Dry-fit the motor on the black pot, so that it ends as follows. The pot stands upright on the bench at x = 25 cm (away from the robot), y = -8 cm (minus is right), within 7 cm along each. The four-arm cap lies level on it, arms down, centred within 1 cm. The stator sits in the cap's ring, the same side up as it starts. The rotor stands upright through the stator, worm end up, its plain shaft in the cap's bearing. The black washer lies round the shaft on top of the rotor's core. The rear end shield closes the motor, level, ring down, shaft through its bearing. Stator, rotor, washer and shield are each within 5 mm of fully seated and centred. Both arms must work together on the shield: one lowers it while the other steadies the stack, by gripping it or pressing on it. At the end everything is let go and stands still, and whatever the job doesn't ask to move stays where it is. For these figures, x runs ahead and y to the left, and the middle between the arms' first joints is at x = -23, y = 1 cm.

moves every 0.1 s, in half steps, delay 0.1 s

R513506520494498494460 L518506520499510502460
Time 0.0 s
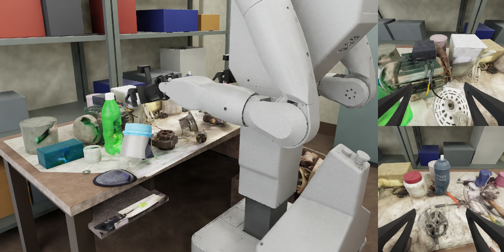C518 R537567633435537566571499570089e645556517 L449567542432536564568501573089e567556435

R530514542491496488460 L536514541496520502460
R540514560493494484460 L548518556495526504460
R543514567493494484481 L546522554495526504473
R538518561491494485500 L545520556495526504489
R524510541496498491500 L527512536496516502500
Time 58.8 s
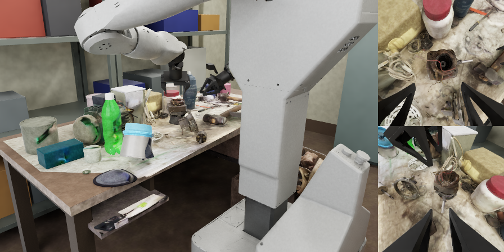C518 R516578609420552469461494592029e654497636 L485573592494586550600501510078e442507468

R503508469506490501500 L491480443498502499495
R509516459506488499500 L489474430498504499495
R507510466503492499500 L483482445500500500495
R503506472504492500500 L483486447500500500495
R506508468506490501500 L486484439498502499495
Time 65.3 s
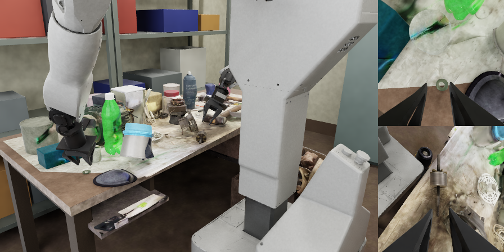C518 R518598557457576451411457513029e634521629 L417606478501592540599504487038e460476397

L507506497
L507506497
L507506497
L506504499
L503502499
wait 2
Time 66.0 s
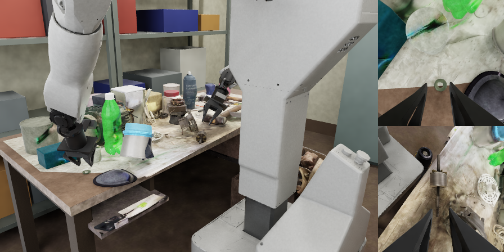C518 R518598557457576451411457512029e634522629 L417606478502592540599504486038e459476397

R495512492 L501506498498502499500
R491524485499498502500 L502512497
R489532479 L504516498
R489528479 L507518497
R493516489 L507512497
R493512493 L503508499
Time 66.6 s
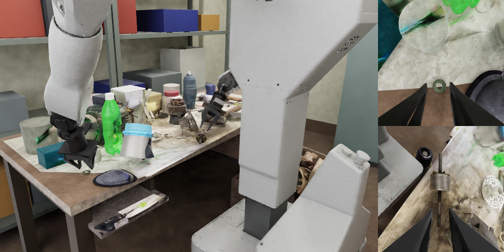C518 R516604554457575450411457512029e631525627 L418609477503592539599503486038e459477398

R493512496 L500506500
R495516497e498516487 L500508500
R497514493e500516486 L501508498
R499514490 L501508498
R497510493 L501506498
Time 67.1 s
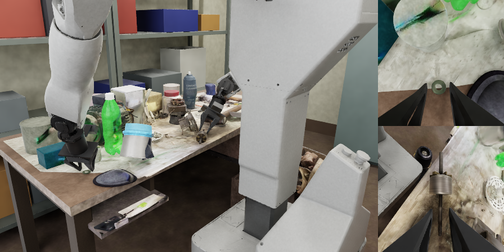C518 R515607552457575450411456512029e630528625 L418611477503592539599503485038e459478398

R495508497 L501506498
R494506499 L502506501
R496504500 L500504500
hold
hold
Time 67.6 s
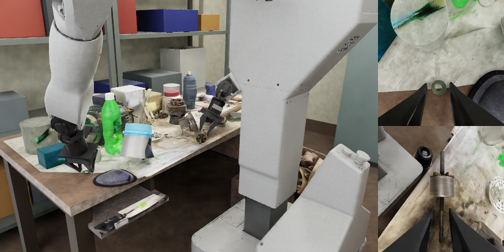C518 R514609551457575450411457512029e629529624 L418612477502592539599503485038e458479399

hold
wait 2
R500500500500500500470 L502502501498502499495
R500500500500500500470 L502502501498502499495
R500500500500500500484 L502502501500500500495
R502500501500500500492 L502502501500500500495
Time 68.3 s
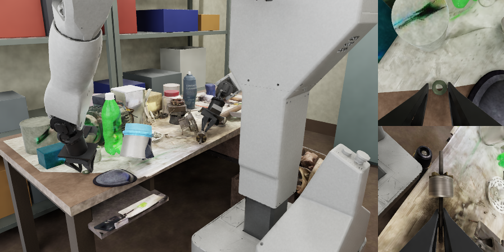C518 R514609551456575450411456512008e629529624 L418612477503592539599504485033e458479399

R502500501500500500492 L504502500501500498495
R500500500500500500492 L506502501499500497495
L504502500498500499495
L504502500498502499495
L507502500498502499495
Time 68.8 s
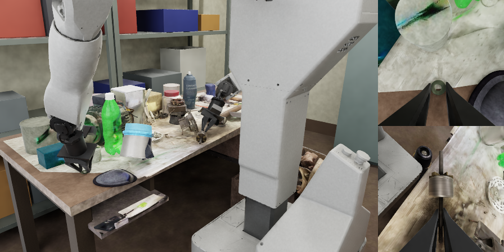C518 R514609551456575450411456512008e629529624 L417612477501592540599505486025e458479399

L507502500499500497495
L507502500499500497495
L507502500499500497508
L507502500
L507502500
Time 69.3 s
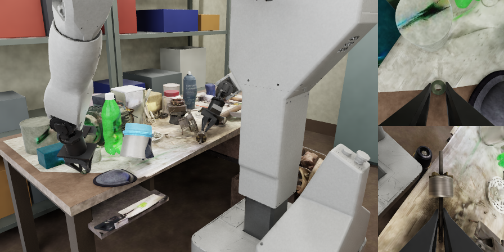C518 R514609551456575450411456512008e629529624 L417612477501592540599505486025e459479399

L507502500
L507502500
L506502499
L506502499
L506502499
R500478500 L504476500
R501458498 L504448500
R512438496503496502492 L509412505
R510420499509494508492 L503386507500498507500
R522414518519492512492 L513376520499496509500
